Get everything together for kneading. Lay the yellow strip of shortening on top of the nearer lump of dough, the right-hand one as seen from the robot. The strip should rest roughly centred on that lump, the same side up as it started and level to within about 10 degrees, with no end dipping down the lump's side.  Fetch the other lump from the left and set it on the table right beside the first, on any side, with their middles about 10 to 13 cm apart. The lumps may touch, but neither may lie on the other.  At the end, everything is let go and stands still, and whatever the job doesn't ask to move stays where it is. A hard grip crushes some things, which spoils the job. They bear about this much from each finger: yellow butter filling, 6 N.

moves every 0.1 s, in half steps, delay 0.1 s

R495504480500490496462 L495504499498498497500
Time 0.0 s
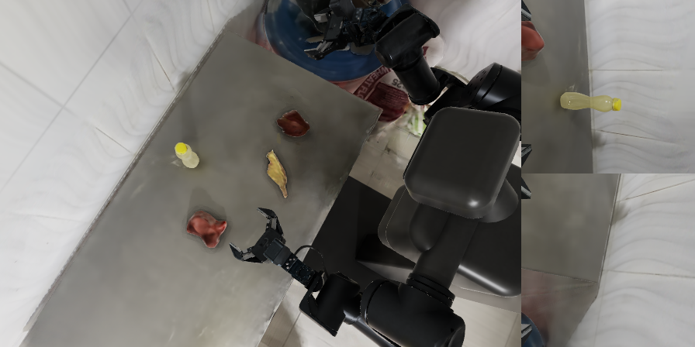C578 R533719400421557523527497596107e630716341 L488722265424527559561499579107e600704186

R490510459499480494462 L487508498496498493500
R487514443499470491471 L480506498493496492500e454514480
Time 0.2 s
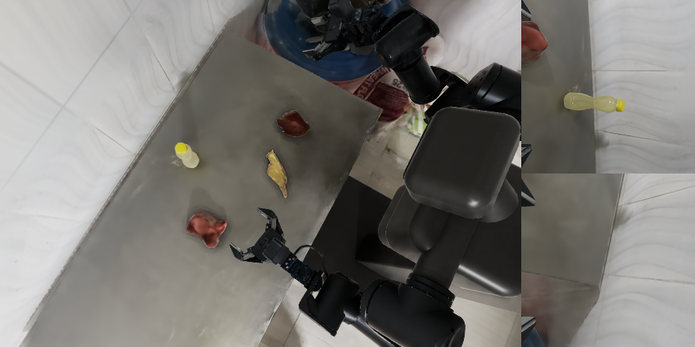C578 R532719397421558519522498597089e631715342 L488723265425530559561499579107e599705186

R487518434499466487490 L477508497492494491500e441514474
R494510457499478491500 L484502500494500497500
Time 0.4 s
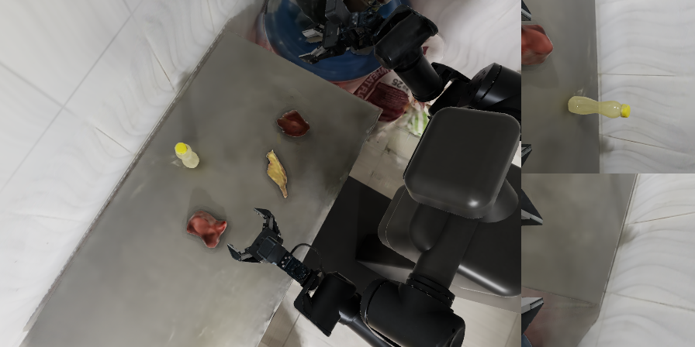C578 R531721391421561510511498599070e633714345 L486725265425535556559498581107e595706185

R491508457500478493500 L482500501495498496500
R486512441501470490500 L480510498492496491500
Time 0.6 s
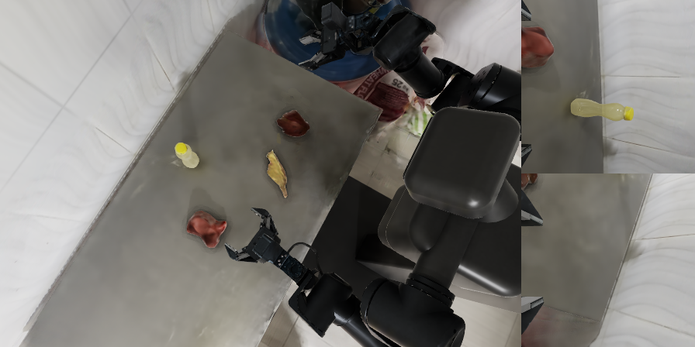C578 R530722386423564503503498600070e634713348 L484726265425538555559499581107e591707184

R491510457502478492500 L483500498497498495500e457506486
R491510457502478492500 L481500499497496495500e452504481
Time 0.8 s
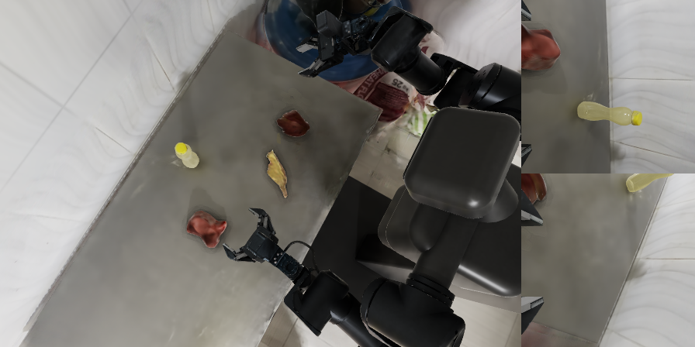C578 R529723380425566496493498600070e635711351 L483727265426542553558498581107e588709184

R486512441503468489500 L478512494491496492500
R489508458502478492500 L483502498495498496500
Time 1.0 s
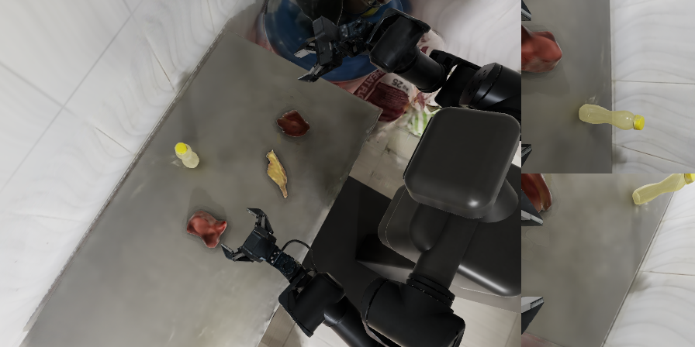C578 R528724375428568490484498599070e635710353 L482728264427545551557498582107e584709183

R490508459503478494500 L480500498495496496500
R486514441504468491500 L479512496492496491500e456514512
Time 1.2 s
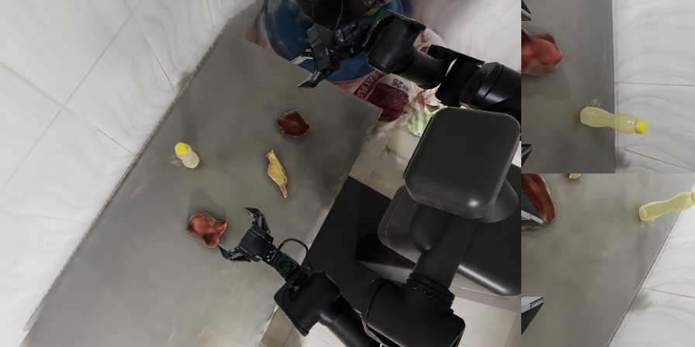C578 R527725371431570484476498597070e635708357 L480729264428548550556499583107e581711184

R492510458502478492500 L481502499497496495500e462508502
R490508459503478494500 L479502496494496494500
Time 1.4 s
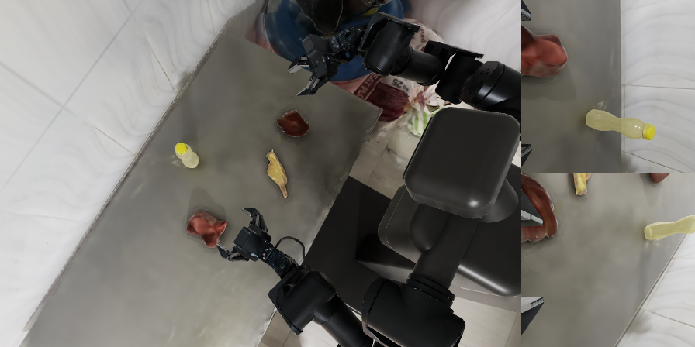C578 R526727365435573478466498594070e634706359 L479730264429551548555499584107e577712185

R486512441504470491500 L479510496492496491500
R491510457505478493500 L478500499497496495500
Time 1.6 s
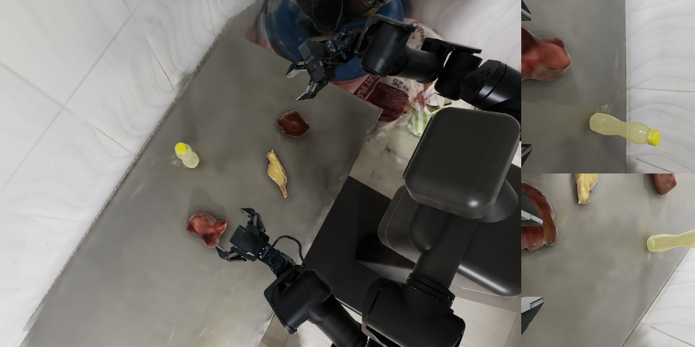C578 R525728360439575473458498591070e632705362 L477732263430555545554499584107e574713187

R489508458506476494500 L481504499497496495500
R487512443507468492500 L479510496494496490500e457508518
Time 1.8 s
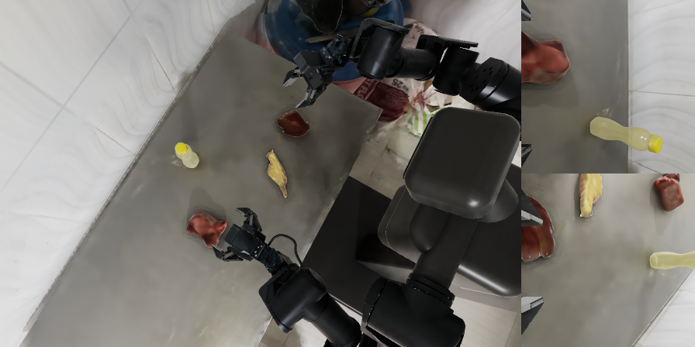C578 R524729355443577470450498587070e630703364 L476732263431558544553499585107e571715189

R490508459505478493500 L483504498496498493500e461502504
R487506461506478494500 L476500495495496496500
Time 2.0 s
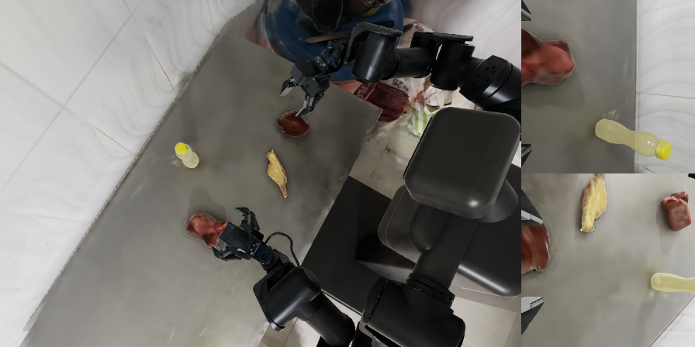C578 R523730349449579465442498581070e627701367 L475734263433561542552499585107e567716191

R487512445508470493500 L480510498494496490500
R490508459506478494500 L481504499497496495500
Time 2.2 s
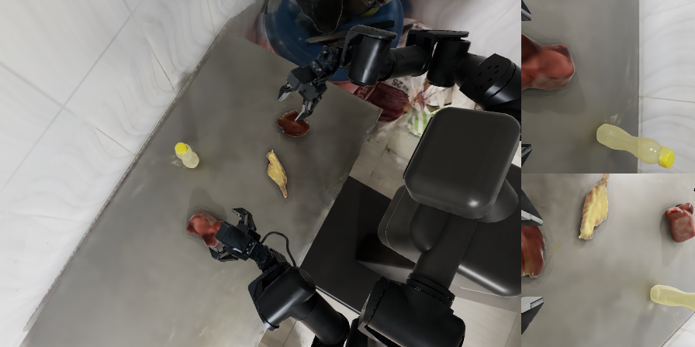C578 R522731345454581462435498576070e624700368 L473735263435564540551499586107e564716193

R489508460506478494500 L478502499497496495500e463498503
R485512446509470492500 L480512498494496490500e452498509
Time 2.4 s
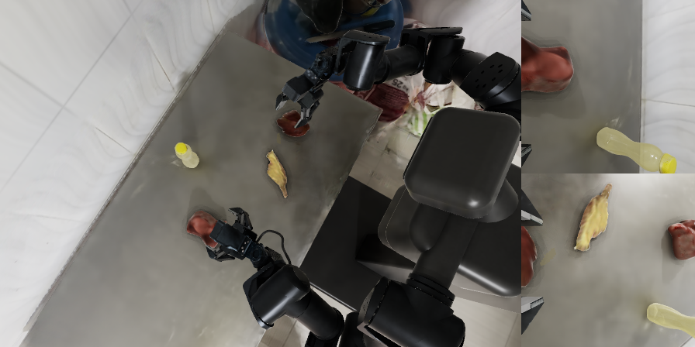C578 R521733340459582460429498570070e620699370 L472735263436566538550499586107e561717195

R488508456507478496500 L478506494494496494500
R487504457508476498500 L483506498496496493500
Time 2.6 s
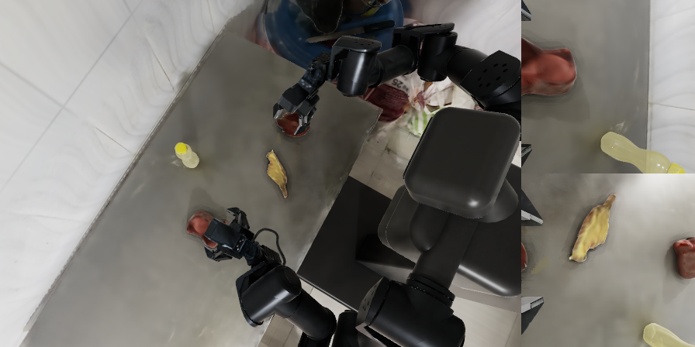C578 R520734335466584459422499563070e616697371 L470737262438570536549500587107e557717196

R486512444509468495500 L483514498494496490500e464500521
R488508459505478497500 L484506500497496495500e468494500
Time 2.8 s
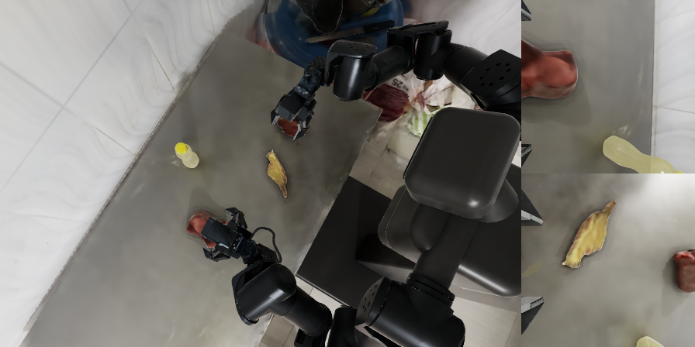C578 R519735330471586458417498555070e612696371 L469738262440572533548500588107e555717198

R488506463507478496500 L483510498496496493500
R489512453510468494500 L487518501493496488500
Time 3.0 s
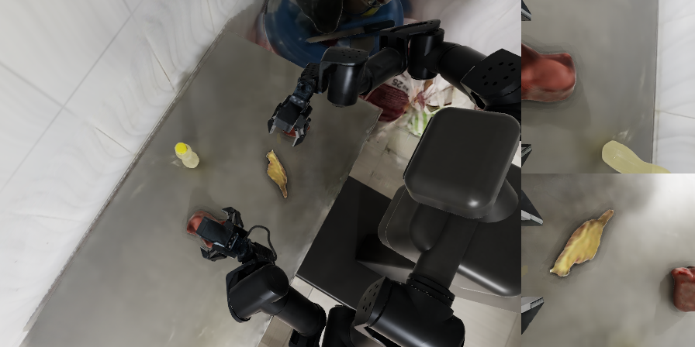C578 R518736326476587458412499548070e608695371 L467739262441574531547500588107e552717199

R487514445511462496500 L485516502495496487500e463498528
R487514454512464497500 L486514504495496487500e461492513
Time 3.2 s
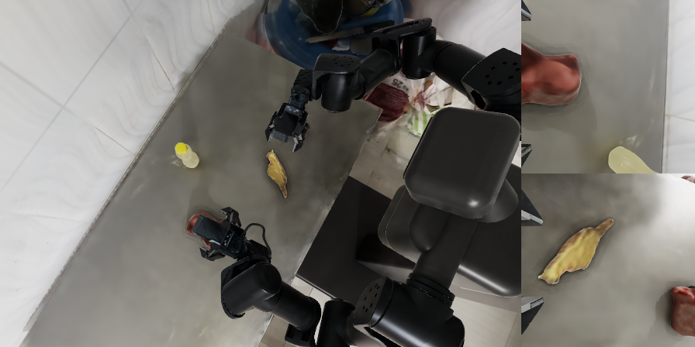C578 R518738321483589458407499537070e602694371 L467741262444578529546500589107e549717203

R489516460514464496500 L486518496493494488500
R490516462514462496500 L490516503494496490500
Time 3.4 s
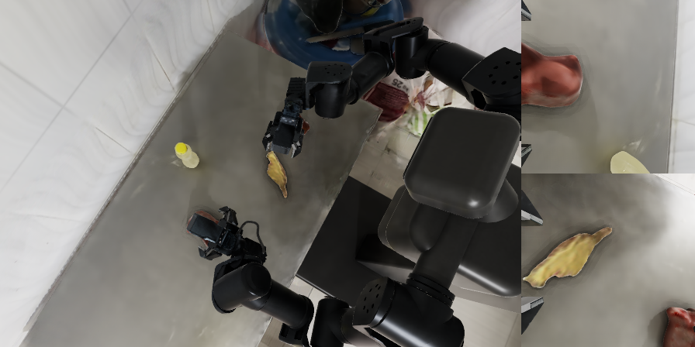C578 R517739316489591460403499524070e597692370 L465743261448581525544500590107e545716204

R489516469513462499500 L493516504497498490500
R491518473513464499500 L495516503498498492500
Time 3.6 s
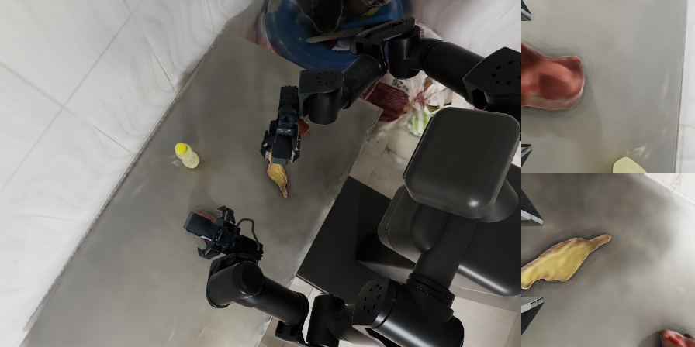C578 R516741312496593464401499510070e592691369 L465745262450584523543500590107e543716206

R494520478513464499500 L496508500e483490475
R493518481514464501500 Le485486462
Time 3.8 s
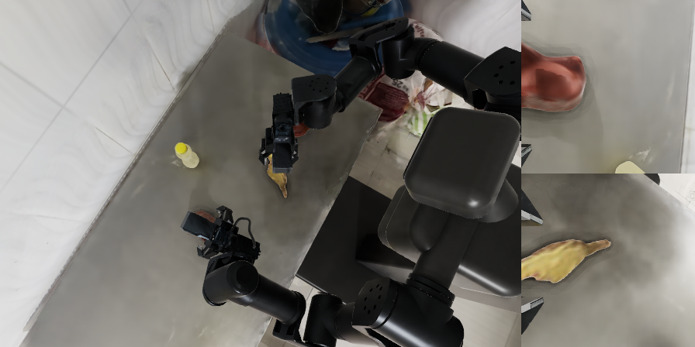C578 R515743310501595468400500497070e588689367 L464746262452585523542499591107e541715205

R496518489513464502500 L500504496
R497518490513466502500 L503504498
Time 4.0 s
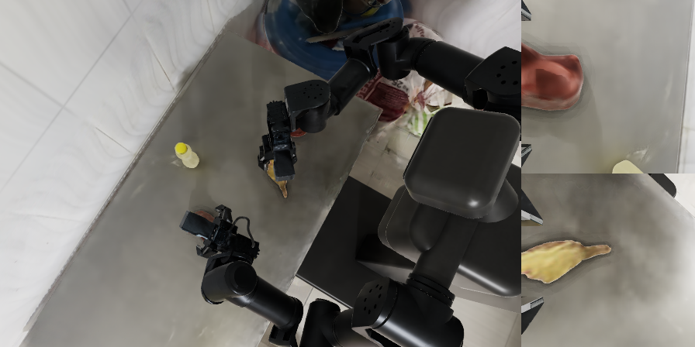C578 R515745308504596473401500483070e585688366 L464746262452585522542500591107e540714202

R496512498510480501500 Le491488468
R498510497505484501500 Le486484460
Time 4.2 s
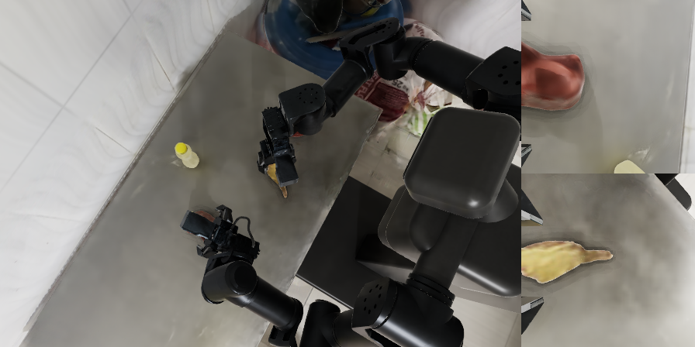C578 R515747307506597477404500473070e583687365 L464746262452585523542499591107e539714201

R499512498505482501500 L501504495
R499512498507482500500
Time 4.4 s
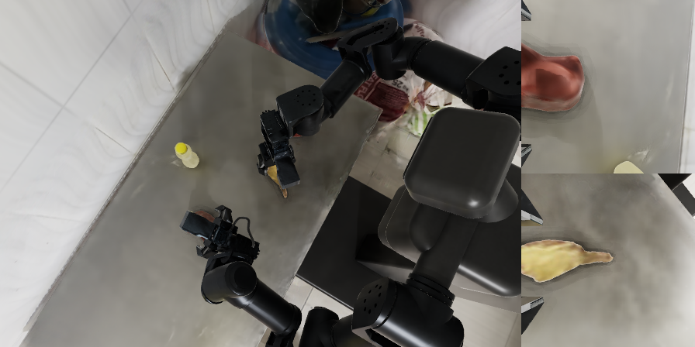C578 R515748307507598479406500467070e582686365 L464746262452585522542500591107e538712198

R499510498506484503500 Le485480462
R500512500506484503500 Le480474454
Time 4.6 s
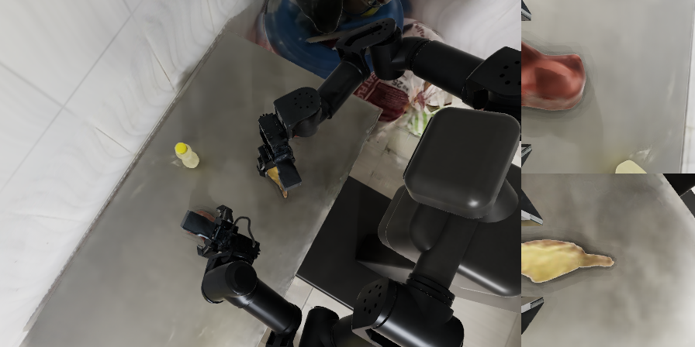C578 R515749306508598482408500461070e581686364 L464746262452585523542499591107e538712197

R500510500503490501500 L501504495
R500504500 L503504501
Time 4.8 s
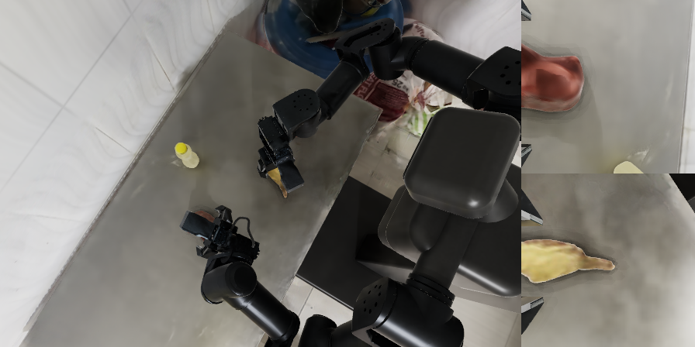C578 R515751306508598484410500456070e580686364 L464746262452585522542500591107e536710194

Re495490503
Re495490503
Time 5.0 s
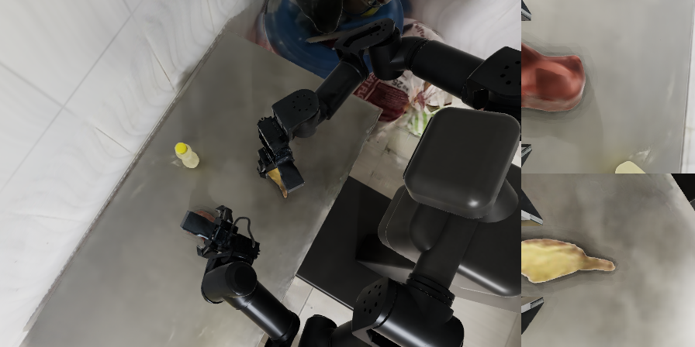C578 R515751306508598484410500456070e580685364 L464746262452585522542500591107e536710194

hold
hold
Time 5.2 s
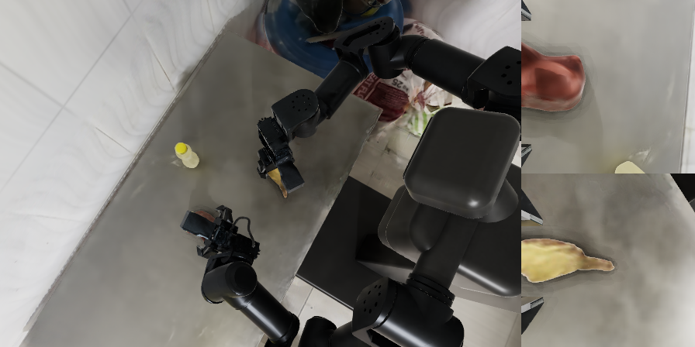C578 R515751306508598484410500456070e579684365 L464747262452585522542500591107e536710193

hold
hold
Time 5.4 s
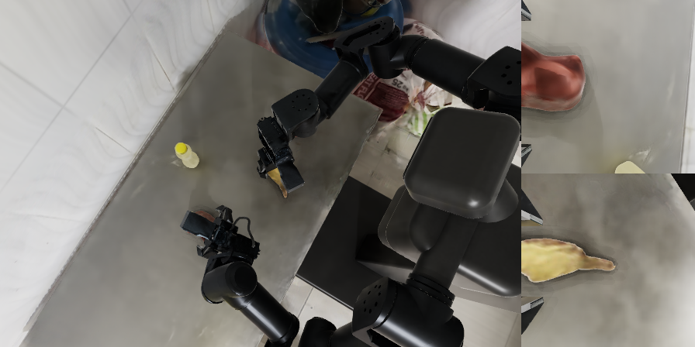C578 R514751306508598484410500456070e579684365 L464747262452585522542500591107e536709193

hold
hold
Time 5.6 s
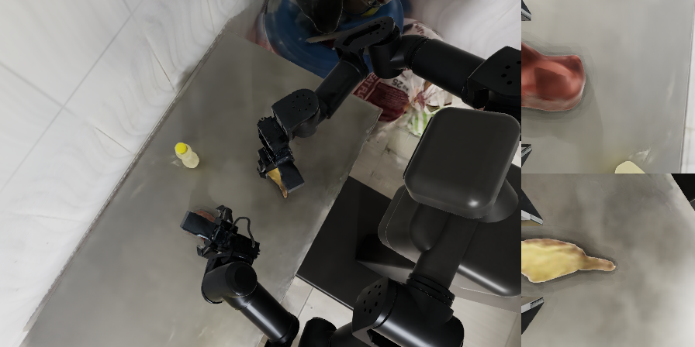C578 R515751306508598484410500456070e579684365 L464747262452585522542500591107e536709192

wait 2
R498508501500498500500
R498514501
R500520500502498499500
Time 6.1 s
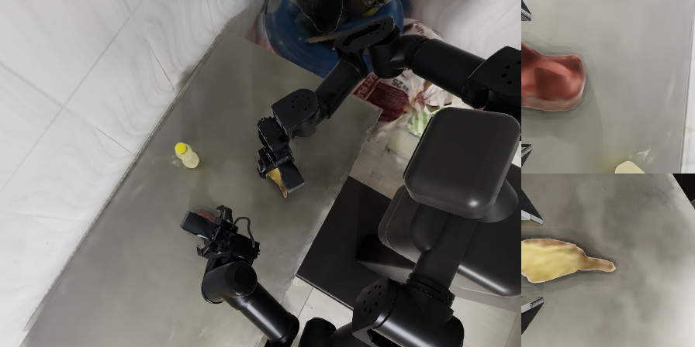C578 R514752307508598485411500455070e579684365 L464747262452585522542500591107e536709192

R502522496
R503516498
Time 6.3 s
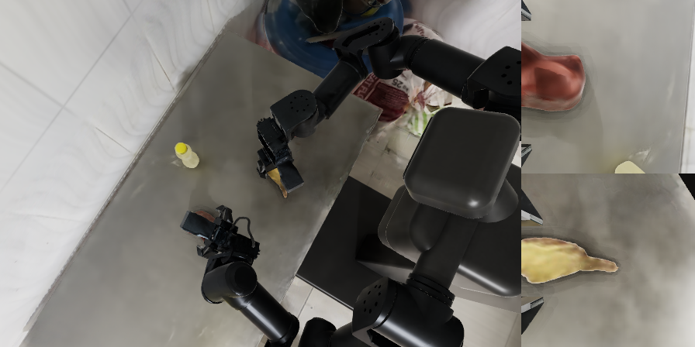C578 R514753307508599485411500455070e579685364 L464747262452585522542500591107e536709192

R503514498500498500495
R501514497500498500495
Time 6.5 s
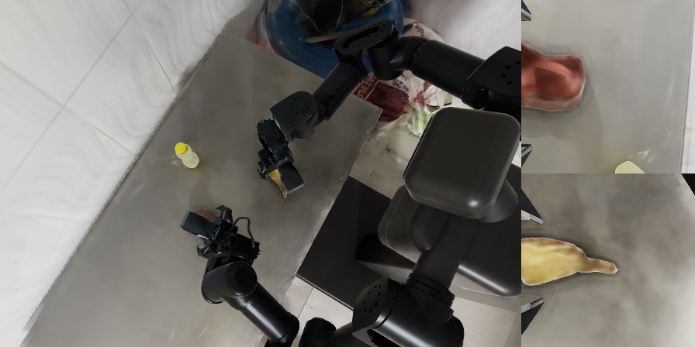C578 R515755307508599485411500454069e579685364 L464747262452585522542500591107e536709192

R502516499500498500495
R501514497500500500495
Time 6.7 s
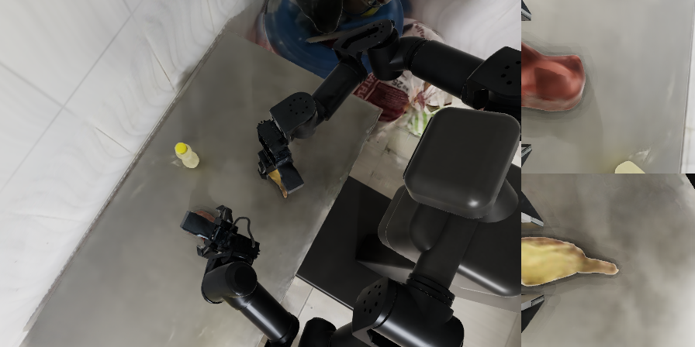C578 R515756307508599485411500454066e579685364 L464747262452585522542500591107e536709192

R502516496500500500495
R502512496500500500495
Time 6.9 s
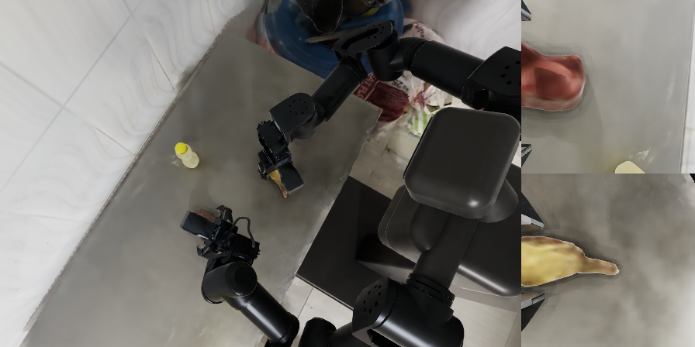C578 R515757307508599485411500454063e579686363 L464747262452585522542500591107e536709192

R502506496500500500495
R501502497500500500495
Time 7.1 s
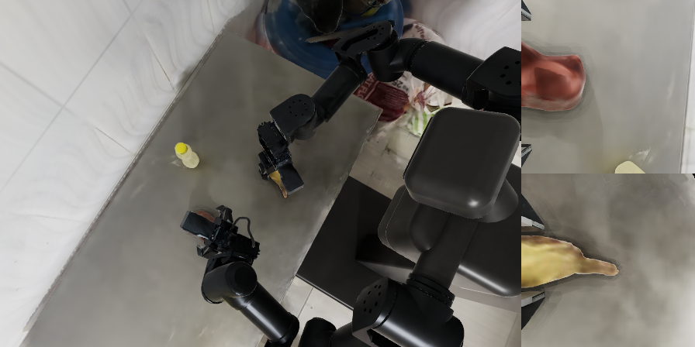C578 R515758307508599485411500454060e579686363 L464747262452585522542500591107e536709192

R501502497500498500495
R501502497500498500495
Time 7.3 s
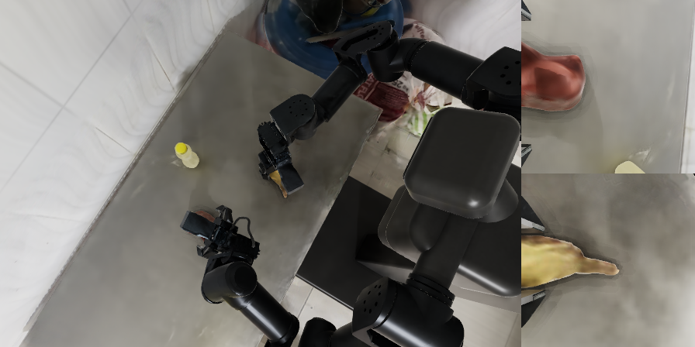C578 R515758307508599485411500454057e579686363 L464747262452585522542500591107e536709192

R499502498500500500495
R500502500500500500495
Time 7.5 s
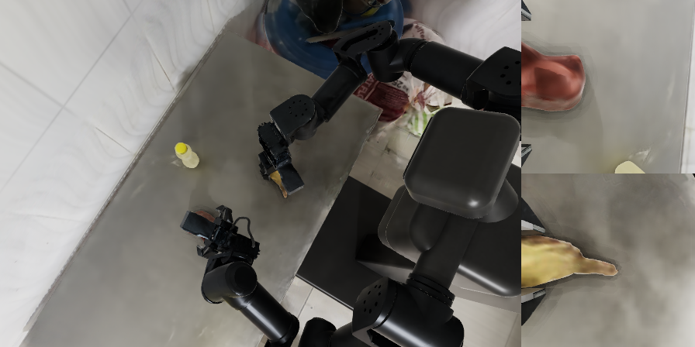C578 R515759306508599485411500453054e579686363 L464747262452585522542500591107e536709192

R500500500500500500495
R500500500500500500495
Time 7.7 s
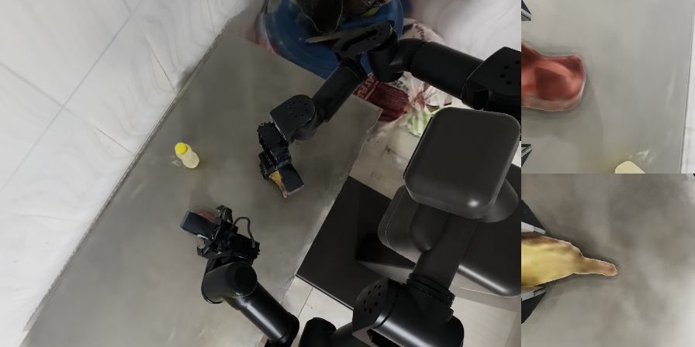C578 R515759306508599485411500454051e579686363 L464747262452585522542500591107e536709192

R500500500500500500495
R500500500500500500495
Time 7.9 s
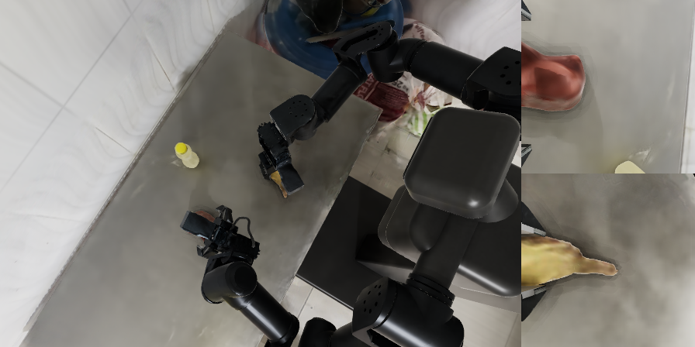C578 R515759306508599485411500454048e579686363 L464747262452585522542500591107e536709192

hold
hold
